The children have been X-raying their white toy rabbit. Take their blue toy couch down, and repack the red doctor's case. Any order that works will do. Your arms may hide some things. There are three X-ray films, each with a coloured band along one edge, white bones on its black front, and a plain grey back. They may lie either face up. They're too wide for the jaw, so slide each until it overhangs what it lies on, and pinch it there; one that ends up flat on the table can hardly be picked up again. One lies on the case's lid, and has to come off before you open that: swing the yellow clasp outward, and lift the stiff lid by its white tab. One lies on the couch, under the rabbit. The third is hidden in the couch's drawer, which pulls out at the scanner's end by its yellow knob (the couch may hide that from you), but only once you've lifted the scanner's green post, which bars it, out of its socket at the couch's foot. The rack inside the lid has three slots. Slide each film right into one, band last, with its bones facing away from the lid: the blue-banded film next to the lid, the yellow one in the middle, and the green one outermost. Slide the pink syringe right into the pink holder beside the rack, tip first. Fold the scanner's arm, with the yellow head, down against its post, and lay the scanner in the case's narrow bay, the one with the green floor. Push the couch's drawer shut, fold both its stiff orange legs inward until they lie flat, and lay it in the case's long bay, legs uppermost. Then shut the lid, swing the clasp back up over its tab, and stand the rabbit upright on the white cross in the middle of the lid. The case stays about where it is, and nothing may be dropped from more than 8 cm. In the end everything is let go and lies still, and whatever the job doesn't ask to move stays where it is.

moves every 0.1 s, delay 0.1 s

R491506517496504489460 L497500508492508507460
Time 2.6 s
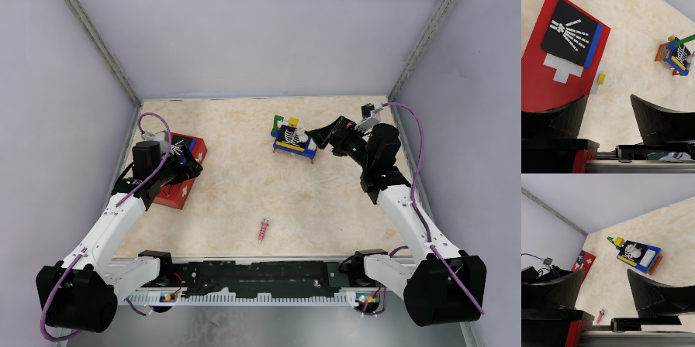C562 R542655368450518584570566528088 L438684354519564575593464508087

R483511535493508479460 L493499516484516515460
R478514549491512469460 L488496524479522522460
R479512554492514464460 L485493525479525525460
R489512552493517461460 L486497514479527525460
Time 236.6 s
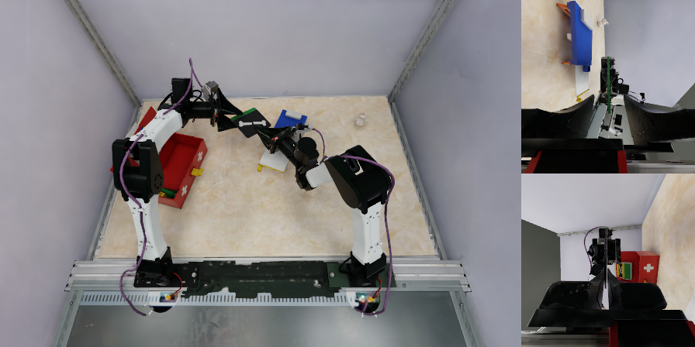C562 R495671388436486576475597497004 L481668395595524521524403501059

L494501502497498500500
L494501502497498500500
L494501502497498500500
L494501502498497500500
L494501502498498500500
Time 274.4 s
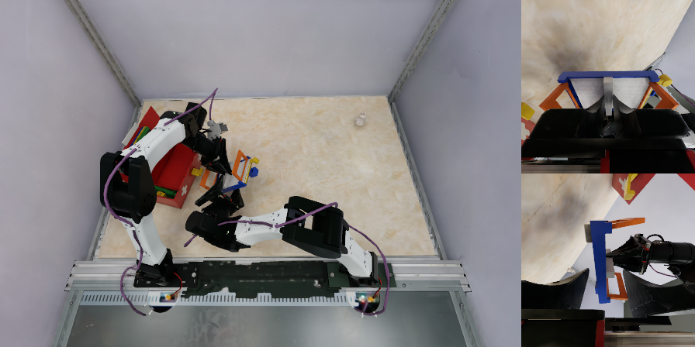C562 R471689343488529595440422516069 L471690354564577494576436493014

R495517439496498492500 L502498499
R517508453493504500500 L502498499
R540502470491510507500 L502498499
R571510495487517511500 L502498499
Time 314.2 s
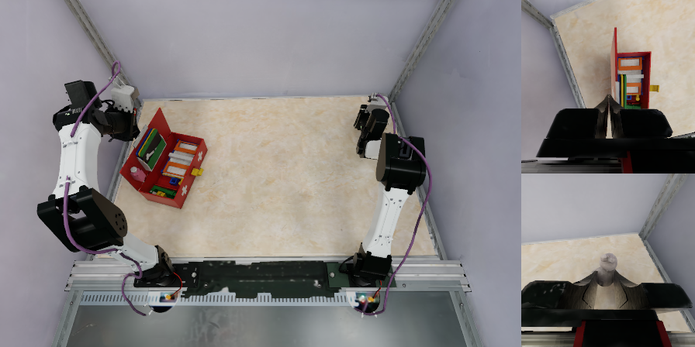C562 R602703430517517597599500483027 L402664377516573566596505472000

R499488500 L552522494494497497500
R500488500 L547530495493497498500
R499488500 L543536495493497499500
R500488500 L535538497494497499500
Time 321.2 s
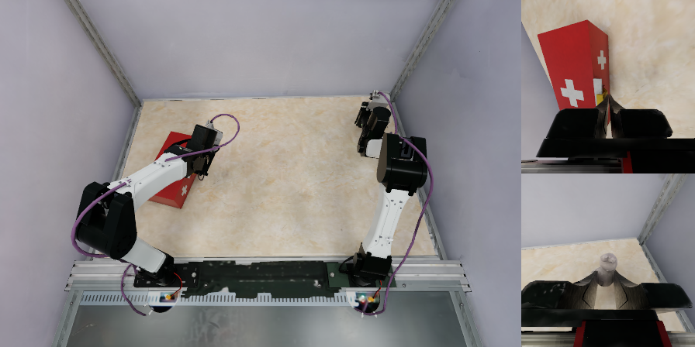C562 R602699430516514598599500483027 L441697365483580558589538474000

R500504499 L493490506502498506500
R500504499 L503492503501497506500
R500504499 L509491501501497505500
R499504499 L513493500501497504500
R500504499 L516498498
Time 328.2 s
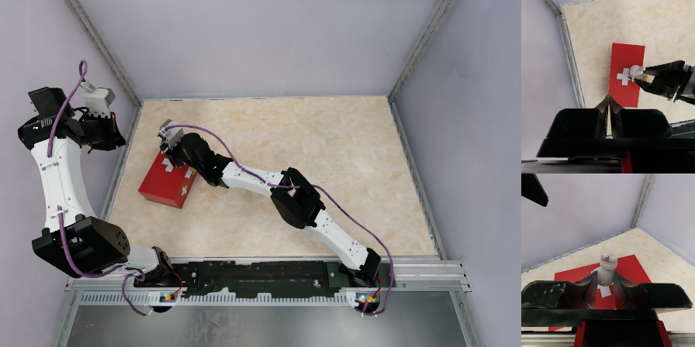C562 R417678370415513551552502585026 L396653362514571569598498483000

R491503497503498502490 L499495496
R492498497504498503490 L499495497
R495501498503499501490 L499495497
R499506499501499499490 L500495497
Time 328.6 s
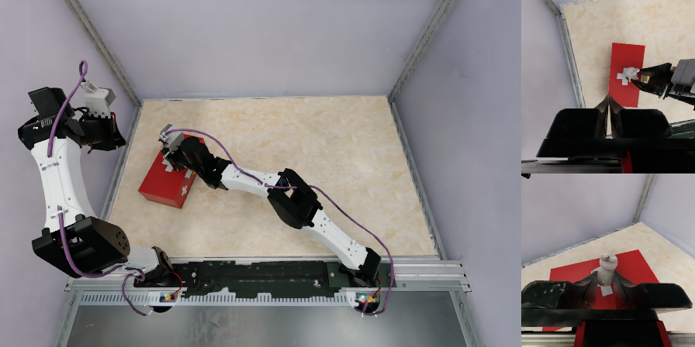C562 R416683370415515551551502586026 L396653361514571569598498482000

R500506498 L500495497
R499506498 L500495498
R499506498 L500495498
R499504499 L500494497
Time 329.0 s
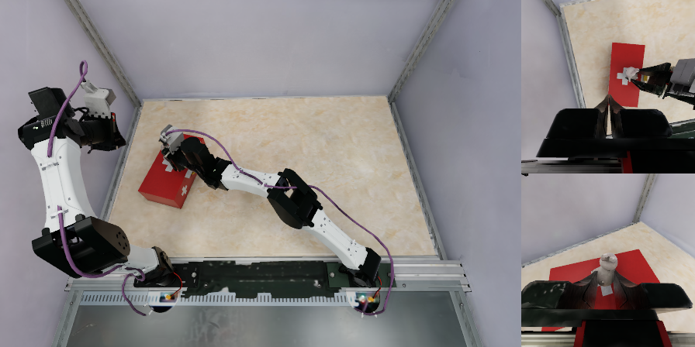C562 R416684370415515551551502586026 L396653361514571569598498482000

R499504499 L500494497
R499504499 L500495497
R499504499 L500494498
R499504499 L500494498
R499504499 L500494498
R499504499 L499494498
R499504499 L499494498
R499504499 L500494498
R499504499 L500494498
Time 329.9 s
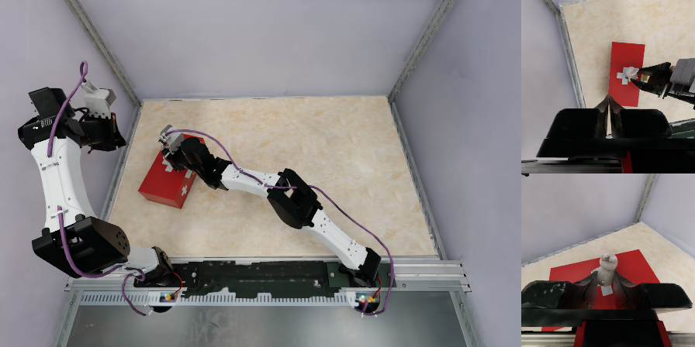C562 R416684370415515550551501586026 L397653361514572568598498482000

R499504499 L500494498
R500502499 L500494499
R499500499 L500494499
R499498499 L500494499
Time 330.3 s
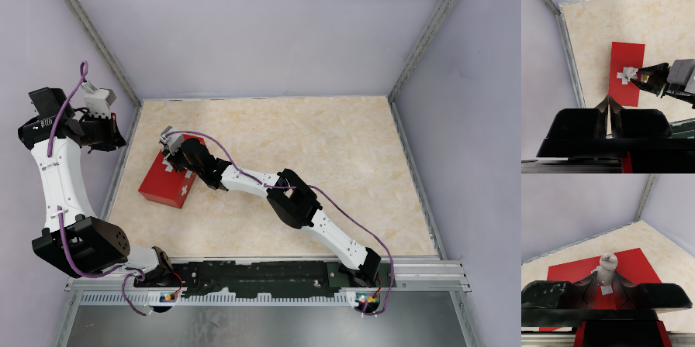C562 R416686370415517550551501586026 L397653361514572568598498482000

R499496500 L500494499
R499496500 L500494499
R495493500502500503490 L500494499502500501540
R491491501503500504490 L500494499502500501540
R489494499503499504490 L500494499502500501540
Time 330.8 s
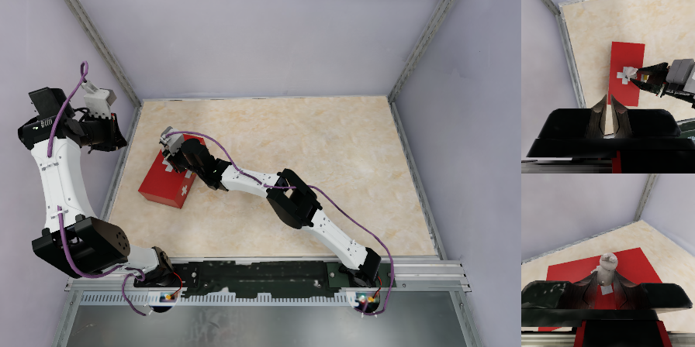C562 R416686370415516550551501586026 L397653361514572568598499481022

R487496497503499504490 L499496500501500500512
R489491497503499504490 L499497500501500500508
R490485496503499505490 L499498501
R491480497503499506490 L499498501
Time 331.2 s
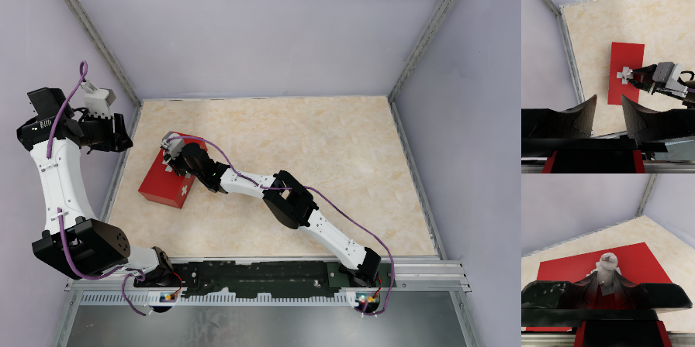C562 R415692370415518550550500586026 L397652361514571569598499481049

R492483498503499505490 L499498501
R495490498502500503490 L499498501
R498497498500500501490 L499498501
R498495498 L499498501
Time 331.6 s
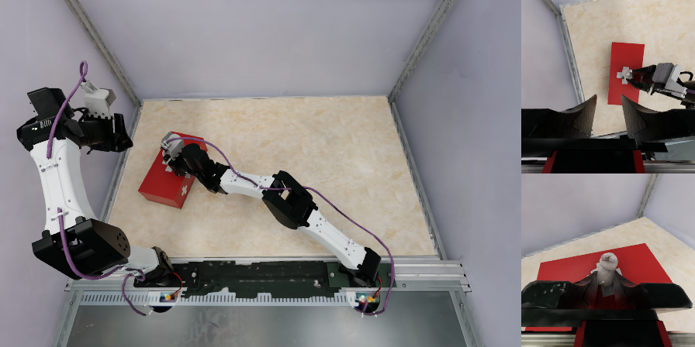C562 R414692370415517550550500586026 L397652361514571569598499481049

R498495498 L499498501
R498495498 L499498501
R498495498 L499498501
R498495498 L500498501
R498495498
R498495498
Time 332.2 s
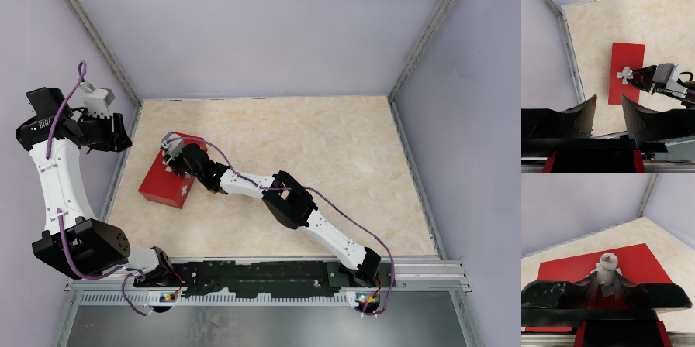C562 R414692370415516550550500586026 L396652361513571569598499482049

R498495498
R498495498
R498495499
R498495499
R498495499
R498495499
R498495499
R499495499
R500496501
R502497504
R502497505
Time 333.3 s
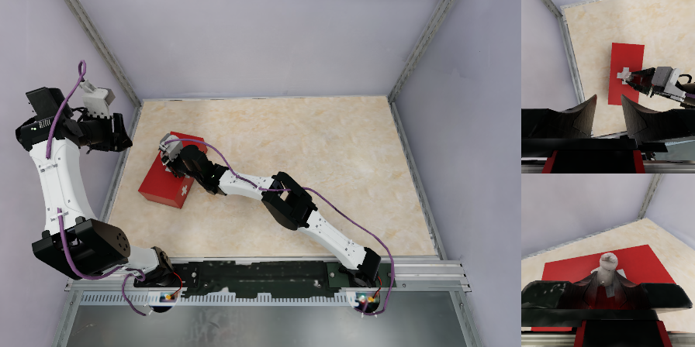C562 R413692368414516549549500587026 L397652361514571569598499481049

R502497504
R502498504
R503499504
R503499504
R503499504
R503499504
R504500507
R505501509500502501490
R506508509500502500490
R507514508499502499490
R504509506500501500490
R502504504
R502504504
R503505505
R503504505
R503504505
R503504505
R502504505
R503505505
R502504505
R502504505
R502504505
R502504505
R503504505
R502504504
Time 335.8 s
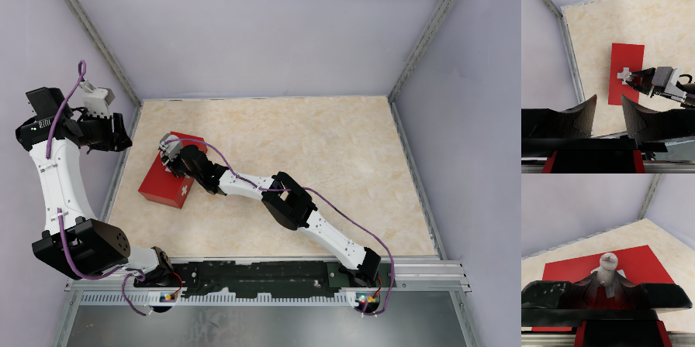C562 R413692368414516549549500587026 L397652361514571569598499481049

R502502503
R501501502
R501501502
R501501502
R501501502
R501501502
R501501502
R501501502
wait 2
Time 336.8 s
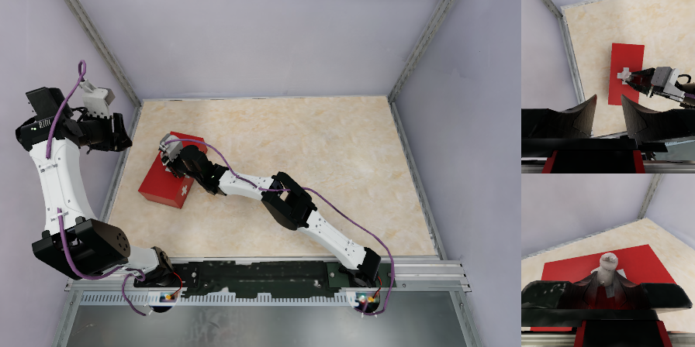C562 R413692368414516549549500587026 L397652361514571569598499481049

hold
hold
hold
hold
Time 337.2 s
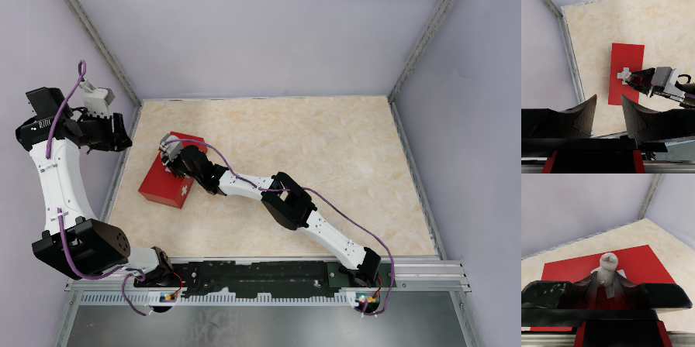C562 R413692368414515549549500587026 L397652361514571569598499481049

hold
R502506500499499500540
R503511499499499499540
R503511499499499499540
R503512500499500498513
R513494494499500499509
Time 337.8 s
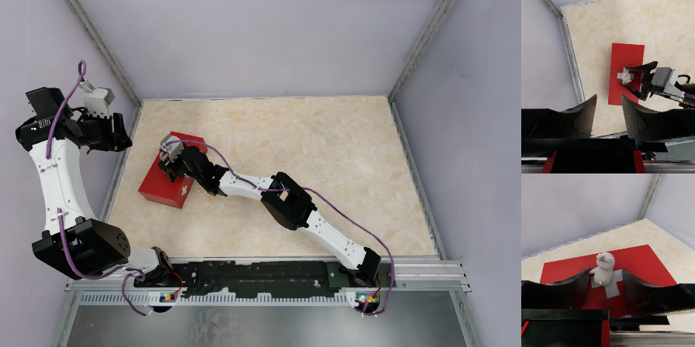C562 R413692368414515549549500587068 L397652361514571569598499481049

R523480489500500501505
R532474483
R536470481
R534462482
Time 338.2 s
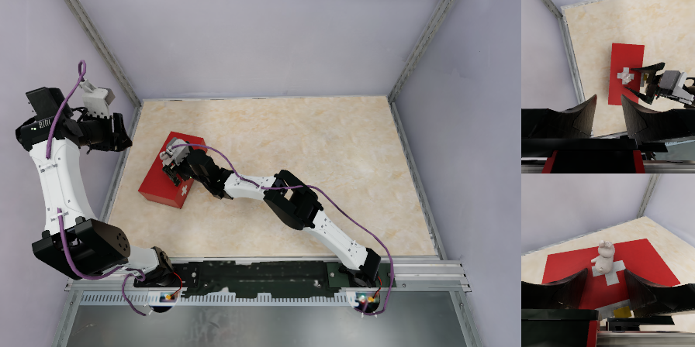C562 R419693365414516549549500587075 L397652361514571569598499481049

R531452483
R527446486502500504500
R524441488503500505500
R520448489502500504500
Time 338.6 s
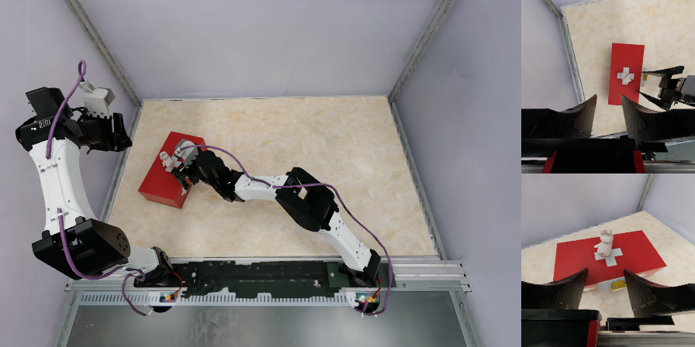C562 R428688360415519548549500587075 L397652361514571569598499481049

R519460490501500501500
R516470491
R514479492
R508486494
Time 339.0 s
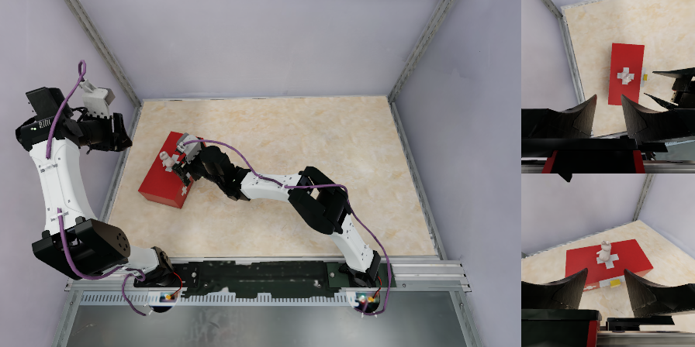C562 R432678358414515549549500587075 L397652361514571569598499481049

R504490497500500499500
R503490497
R503489498
R503489498
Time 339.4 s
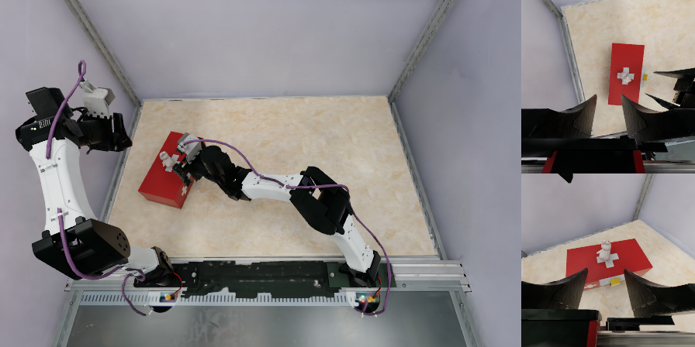C562 R432678358414515549549500587075 L397652361514571569598499481049

R503489498
R503489498
R503489498
R503489498
R503489498
R502488499
R502488500
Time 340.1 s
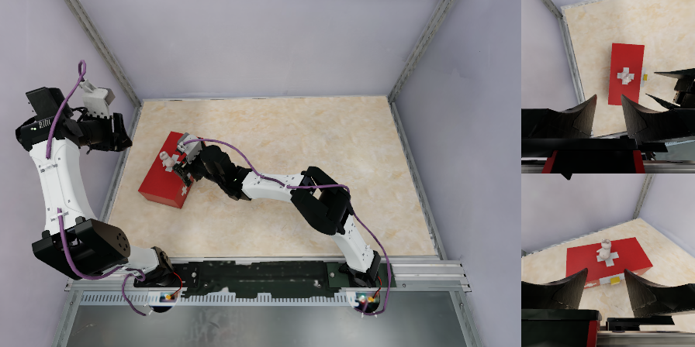C562 R433678357414517549549500587075 L397652361514571569598499481049

R501492500
R501495500
R500496500
R500495500
R500495500
R500495500
R500495500
R500495500
R500495500
R500495500
R500495500
R500496500
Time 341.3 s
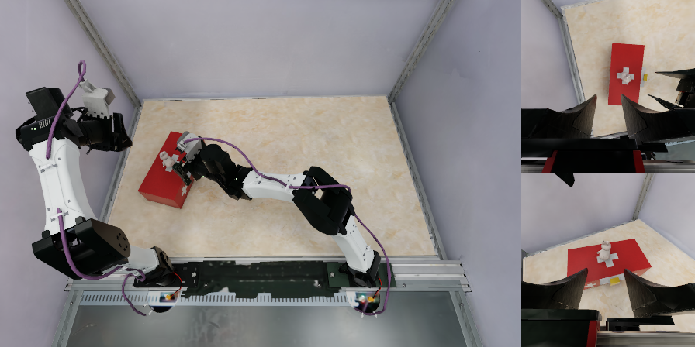C562 R433676357414516549549500587075 L397652361514571569598499481049

R500497501
R500499501
hold
hold
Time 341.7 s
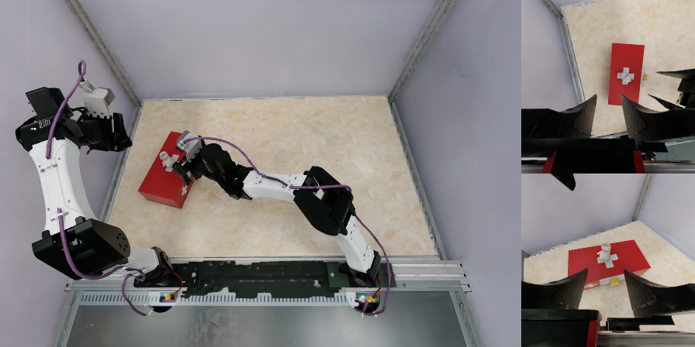C562 R433675357414516549549500587075 L397652361514571569598499481049

hold
hold
hold
hold
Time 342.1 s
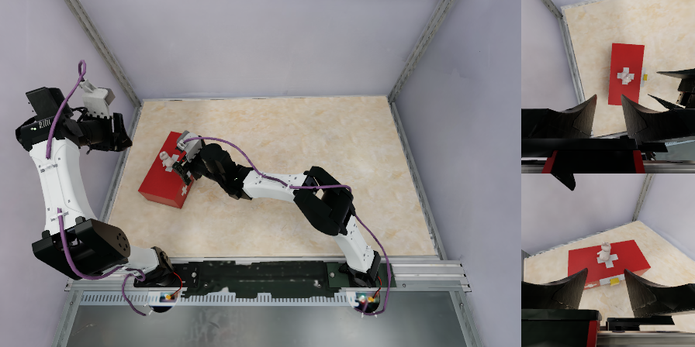C562 R433675357414516549549500587075 L397652361514571569598499481049

hold
hold
hold
hold
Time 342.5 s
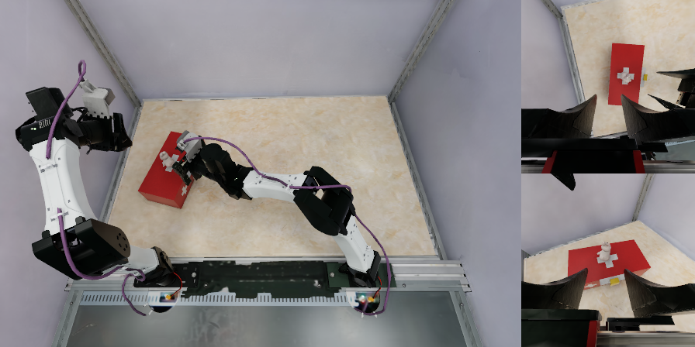C562 R433675357414516549549500587075 L397652361514571569598499481049

hold
hold
hold
hold
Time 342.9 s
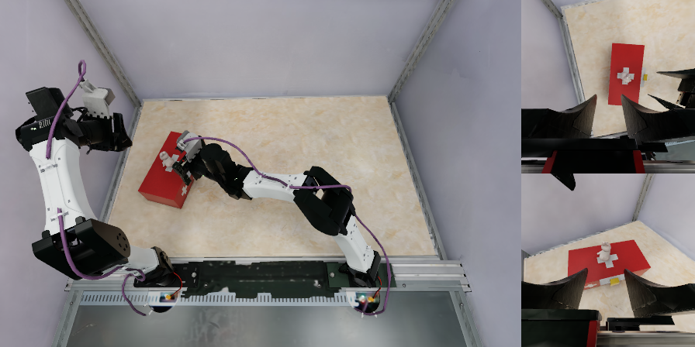C562 R433675357414516549549500587075 L397652361514571569598499481049

done
